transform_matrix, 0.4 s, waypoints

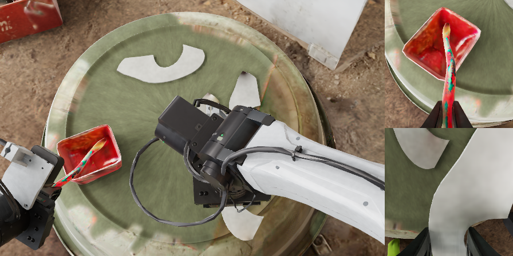R 178 -49 268, 3 1 -100, -2 -100 -1, 32. L 195 214 281, 51 -36 -78, -56 -83 1, 10. Camera 1 -9 1043, 34 1 -94, -7 -100 -4
right matrix: 0.999 -0.024 0.034 0.178 -0.024 -1.000 0.008 -0.049 0.034 -0.009 -0.999 0.268; gripper: 0.032
left matrix: 0.653 -0.561 0.508 0.195 -0.435 -0.827 -0.355 0.214 0.620 0.011 -0.785 0.281; gripper: 0.010

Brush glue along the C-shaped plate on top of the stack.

right matrix: 0.999 -0.024 0.033 0.177 -0.024 -1.000 0.009 -0.049 0.033 -0.009 -0.999 0.268; gripper: 0.000
left matrix: 0.505 -0.747 0.433 0.192 -0.622 -0.662 -0.418 0.208 0.598 -0.058 -0.799 0.358; gripper: 0.007
